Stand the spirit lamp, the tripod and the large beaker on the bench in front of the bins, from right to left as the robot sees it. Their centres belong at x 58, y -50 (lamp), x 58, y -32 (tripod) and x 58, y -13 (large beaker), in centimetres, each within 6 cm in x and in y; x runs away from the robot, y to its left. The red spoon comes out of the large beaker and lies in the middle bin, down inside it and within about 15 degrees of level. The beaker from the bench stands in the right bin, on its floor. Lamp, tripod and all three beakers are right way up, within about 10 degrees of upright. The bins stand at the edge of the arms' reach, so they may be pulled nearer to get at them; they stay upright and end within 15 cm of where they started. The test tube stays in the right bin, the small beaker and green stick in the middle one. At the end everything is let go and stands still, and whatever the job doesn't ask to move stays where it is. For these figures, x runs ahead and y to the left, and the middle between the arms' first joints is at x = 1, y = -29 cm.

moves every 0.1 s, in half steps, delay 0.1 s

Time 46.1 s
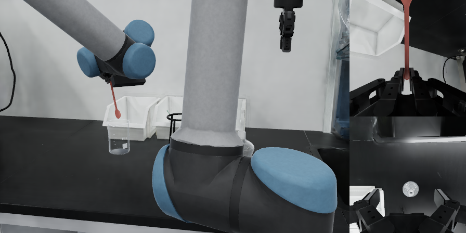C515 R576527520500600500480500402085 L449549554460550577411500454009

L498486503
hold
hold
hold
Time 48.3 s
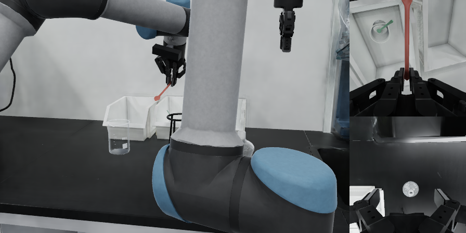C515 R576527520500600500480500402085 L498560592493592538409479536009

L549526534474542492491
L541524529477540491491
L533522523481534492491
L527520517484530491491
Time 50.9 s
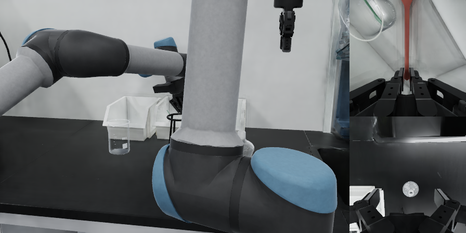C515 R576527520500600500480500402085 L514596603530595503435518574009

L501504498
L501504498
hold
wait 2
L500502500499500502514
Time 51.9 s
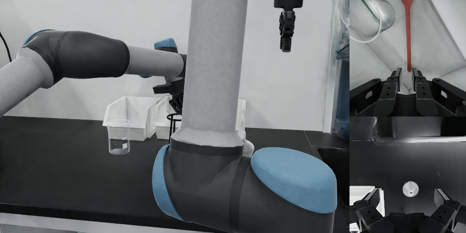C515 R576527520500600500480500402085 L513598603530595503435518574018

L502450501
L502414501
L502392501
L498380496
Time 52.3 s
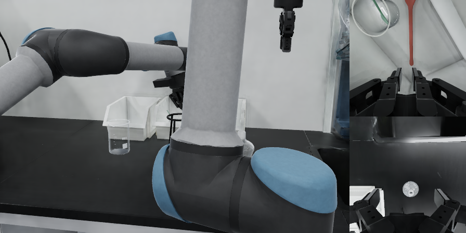C515 R576527520500600500480500402085 L513589603530595503435518574018

L496384492
L484398467
L470408445
L459416422500500500540
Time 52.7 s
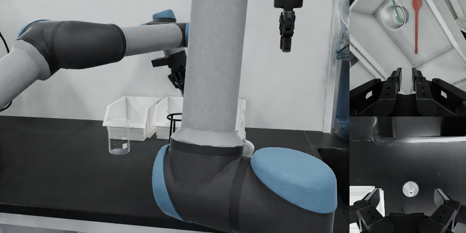C515 R576527520500600500480500402085 L512571599530596502435518574018

L457414419501500498540
L458418414501500498540
L455418415501500498540
L459422420500500500540
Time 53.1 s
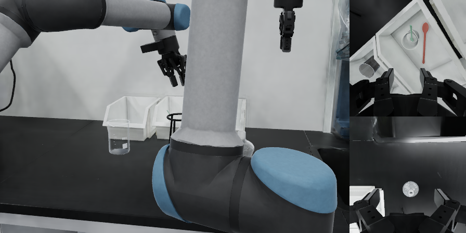C515 R576527520500600500480500402085 L503558585530595502435518574048

L461426424500500500531
L471444441503500500520
L479458456503500500509
L491478479
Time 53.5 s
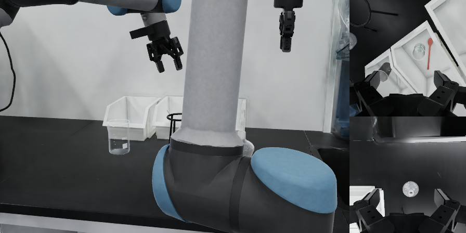C515 R576527520500600500480500402085 L497547572530595503435518574085

L497488490
L500496497
L500496497
L500496497
L500496500
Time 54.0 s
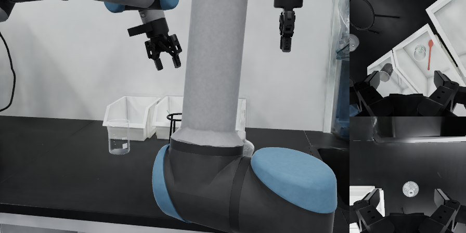C515 R576527520500600500480500402085 L496545571530595503435518574085

hold
hold
hold
hold
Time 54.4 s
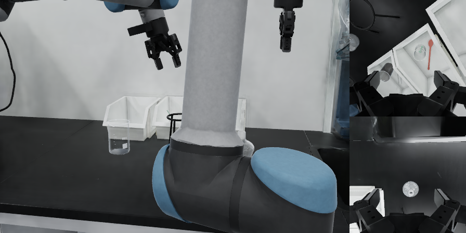C515 R576527520500600500480500402085 L496544571530595503435518574085

hold
hold
hold
hold
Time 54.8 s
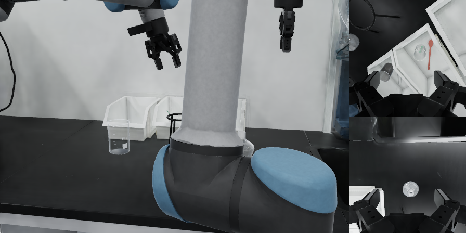C515 R576527520500600500480500402085 L496544571530595503435518574085

hold
hold
hold
hold
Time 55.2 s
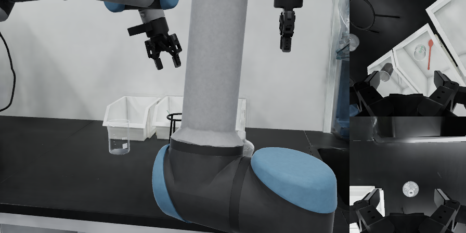C515 R576527520500600500480500402085 L496544571530595503435518574085

hold
hold
hold
hold
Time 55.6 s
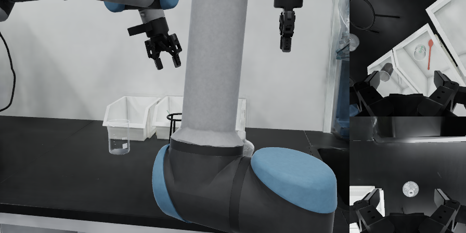C515 R576527520500600500480500402085 L496544571530595503435518574085

done
